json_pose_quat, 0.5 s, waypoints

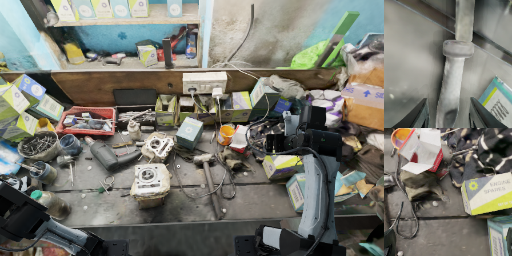R 276 -352 306, 49 1 -87, -1 -100 -1, 98. L 177 591 34, 12 -3 -99, 51 -86 9, 35. Camera -98 -24 965, 57 -3 -82, -3 -100 1
{"right": {"position": [0.276, -0.352, 0.306], "rotation": [0.006, -0.968, 0.006, -0.251], "gripper": 0.098}, "left": {"position": [0.177, 0.591, 0.034], "rotation": [0.032, 0.962, 0.267, 0.054], "gripper": 0.035}}

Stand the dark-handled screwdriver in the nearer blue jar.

{"left": {"position": [0.174, 0.586, 0.015], "rotation": [0.046, 0.961, 0.269, 0.041], "gripper": 0.036}}
